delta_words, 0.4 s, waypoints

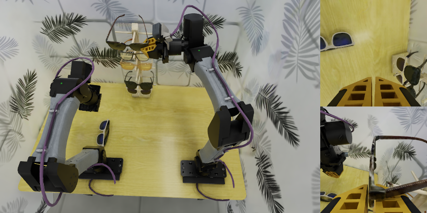R -59 453 515, -100 8 4, 2 -32 95, 5. L -268 653 419, -2 92 39, 13 -39 91, 0. Camera 871, 0 86 52, 100 0 0

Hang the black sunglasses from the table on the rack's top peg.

R down 17 away 23 tipnear 5 ccw 1 tipright 1 close 5 L right 0
